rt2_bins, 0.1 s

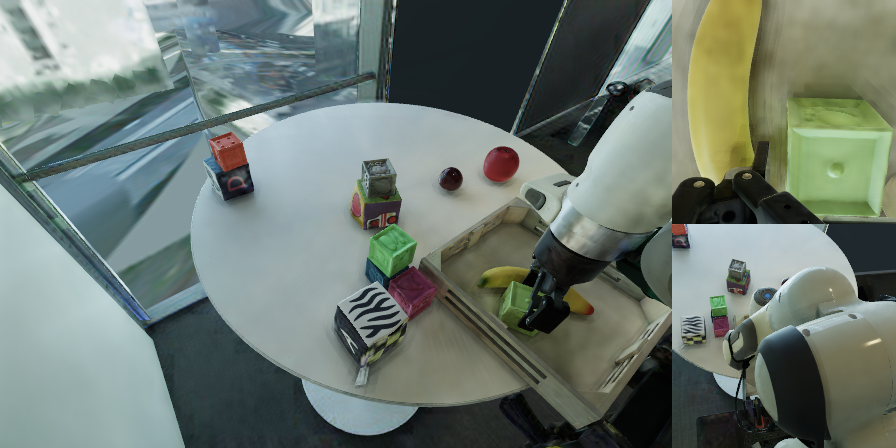R 377 47 47, 0 0 -100, -51 86 0, 76. Camera 324 438 505, 58 -38 -72, -55 -83 -1

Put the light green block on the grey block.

0 128 129 128 128 127 129 44
